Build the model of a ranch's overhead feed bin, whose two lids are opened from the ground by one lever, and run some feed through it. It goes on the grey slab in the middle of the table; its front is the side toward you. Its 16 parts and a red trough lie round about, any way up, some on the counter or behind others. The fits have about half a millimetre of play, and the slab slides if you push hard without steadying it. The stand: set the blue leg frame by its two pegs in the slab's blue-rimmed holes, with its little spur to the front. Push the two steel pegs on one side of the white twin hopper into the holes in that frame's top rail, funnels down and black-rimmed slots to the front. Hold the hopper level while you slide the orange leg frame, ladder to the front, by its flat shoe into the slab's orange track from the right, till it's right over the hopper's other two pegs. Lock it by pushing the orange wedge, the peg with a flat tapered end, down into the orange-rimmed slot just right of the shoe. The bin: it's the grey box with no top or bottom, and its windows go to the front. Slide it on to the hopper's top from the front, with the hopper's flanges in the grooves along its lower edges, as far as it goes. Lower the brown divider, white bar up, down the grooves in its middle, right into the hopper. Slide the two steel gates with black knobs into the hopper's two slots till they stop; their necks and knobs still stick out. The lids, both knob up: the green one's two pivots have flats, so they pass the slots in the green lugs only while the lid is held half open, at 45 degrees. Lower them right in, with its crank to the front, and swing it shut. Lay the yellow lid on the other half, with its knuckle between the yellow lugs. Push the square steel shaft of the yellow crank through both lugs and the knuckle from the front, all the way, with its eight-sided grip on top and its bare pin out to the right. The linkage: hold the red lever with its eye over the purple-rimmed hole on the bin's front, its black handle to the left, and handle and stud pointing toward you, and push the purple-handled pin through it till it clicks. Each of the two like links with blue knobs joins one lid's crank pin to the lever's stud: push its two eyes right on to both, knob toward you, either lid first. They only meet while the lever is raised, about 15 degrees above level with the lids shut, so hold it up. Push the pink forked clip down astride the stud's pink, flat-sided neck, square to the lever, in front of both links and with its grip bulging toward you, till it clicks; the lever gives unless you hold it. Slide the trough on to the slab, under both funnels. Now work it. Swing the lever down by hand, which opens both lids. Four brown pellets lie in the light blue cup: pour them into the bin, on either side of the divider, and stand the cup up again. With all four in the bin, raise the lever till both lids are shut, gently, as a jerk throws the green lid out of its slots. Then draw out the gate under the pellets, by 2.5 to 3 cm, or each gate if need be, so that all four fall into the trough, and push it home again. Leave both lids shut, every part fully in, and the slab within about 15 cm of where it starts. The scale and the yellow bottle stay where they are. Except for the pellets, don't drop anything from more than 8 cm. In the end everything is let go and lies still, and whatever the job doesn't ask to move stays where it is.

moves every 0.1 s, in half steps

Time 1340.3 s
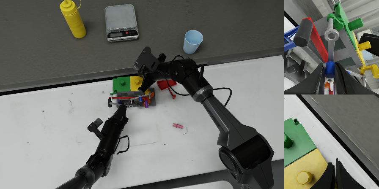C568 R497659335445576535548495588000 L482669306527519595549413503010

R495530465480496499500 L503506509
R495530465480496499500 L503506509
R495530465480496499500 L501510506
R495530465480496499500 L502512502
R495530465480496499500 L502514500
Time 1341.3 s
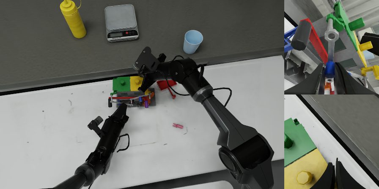C568 R497659335445576535548495588000 L483670307528520594551414503010

R495530465480496499500
R495530465480496499500
R495530465480496499500
R495530465480496499500
R495530465480496499500 L500500502
R495530465480496499500
R495530465480496499500 L499498504
R495530465480496499500 L499498504
R495530465480496499500 L499500504
R495530465480496499500 L499502504502500502490
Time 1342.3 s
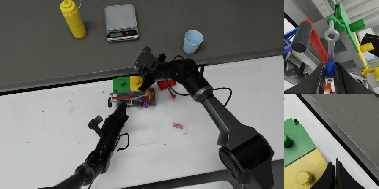C568 R497659335445576535548495588000 L482670308528519594550414503010

R495530465480496499500 L499502504
R495530465480496499500 L499500504
R495530465480496499500 L499498504
R495530465480496499500 L501498504
R495530465480496499500 L501498506
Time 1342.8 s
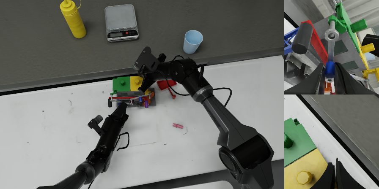C568 R497659335445576535548495588000 L482670309527519594550414503010

R495530465480496499500 L501500506
R495530465480496499500 L499500506
R495530465480496499500 L499500506
R495530465480496499500 L499500508
R495530465480496499500 L501500508
